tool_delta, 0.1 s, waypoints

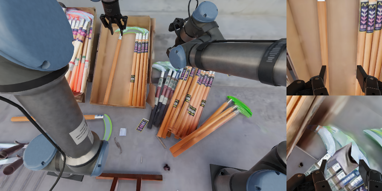R 173 503 605, -16 91 39, 86 -7 51, 53. L -146 420 680, 1 100 9, 99 0 -16, 50. Camera 738, 0 84 54, 100 0 0

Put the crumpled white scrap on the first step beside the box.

R524545507496502509459 L500500501500500500501
